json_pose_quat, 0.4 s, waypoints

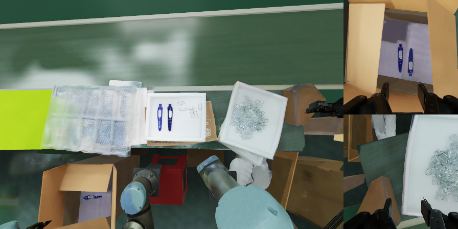R 390 -550 264, 0 0 -100, 26 97 0, 50. L -208 710 143, 10 7 -99, -98 -14 -11, 50. Camera 301 -10 894, 12 9 -99, 1 -100 -9
{"right": {"position": [0.390, -0.550, 0.264], "rotation": [0.002, -0.132, -0.991, 0.000], "gripper": 0.050}, "left": {"position": [-0.208, 0.710, 0.143], "rotation": [0.059, -0.755, 0.653, -0.014], "gripper": 0.050}}

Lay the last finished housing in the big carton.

{"done": true}
